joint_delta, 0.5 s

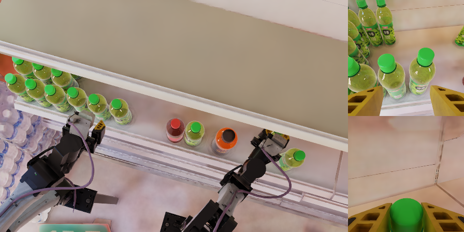R joints -26 87 27 58 -5 0, 384 -401 199, 93 -36 -1, -36 -93 0, 30. L joints -28 38 45 -40 -19 -12, 239 163 249, 86 -10 -50, -11 -99 0, 50. Camera 56 -145 1495, 21 6 -98, 28 -96 0

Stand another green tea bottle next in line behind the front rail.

R500469517447500502470 L500500500501500500499
